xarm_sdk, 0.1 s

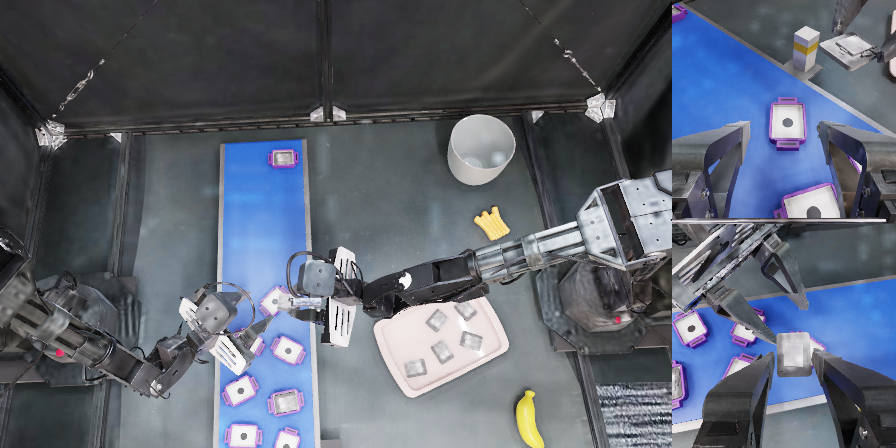R -4 77 132, 12 80 -59, 99 -15 0, 28. L 5 147 78, 58 -64 -51, -74 -67 1, 53. Camera -238 21 1019, 39 -2 -92, -6 -100 0
right.set_servo_cartesian([-3.5, 76.7, 132.1, 179.9, -54.1, 81.5])
right.set_gripper_position(377)
left.set_servo_cartesian([4.9, 147.3, 78.0, 179.4, -59.1, -47.1])
left.set_gripper_position(717)

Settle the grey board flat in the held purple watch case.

right.set_servo_cartesian([-30.2, 43.8, 130.7, 182.2, -48.6, 75.0])
right.set_gripper_position(298)
left.set_servo_cartesian([7.7, 136.9, 66.2, 178.4, -59.3, -46.2])
left.set_gripper_position(726)
